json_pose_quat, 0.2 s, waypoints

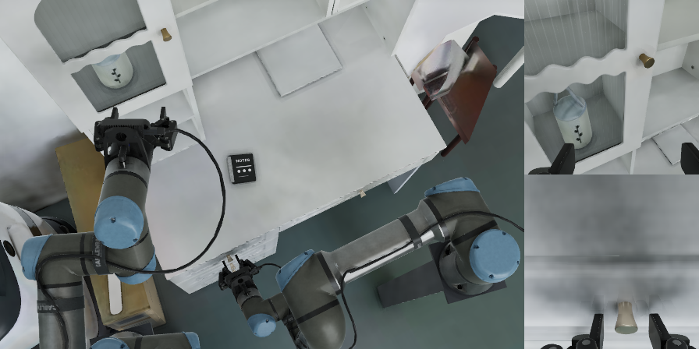R 235 145 -143, 78 14 -61, 18 -98 0, 42. L 436 227 849, 82 -21 -53, -26 -97 0, 88. Camera -47 116 2037, 24 -7 -97, -27 -96 0
{"right": {"position": [0.235, 0.145, -0.143], "rotation": [0.038, -0.895, -0.080, -0.437], "gripper": 0.042}, "left": {"position": [0.436, 0.227, 0.849], "rotation": [0.061, 0.867, -0.114, 0.482], "gripper": 0.088}}

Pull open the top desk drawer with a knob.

{"right": {"gripper": 0.005}, "left": {"gripper": 0.087}}
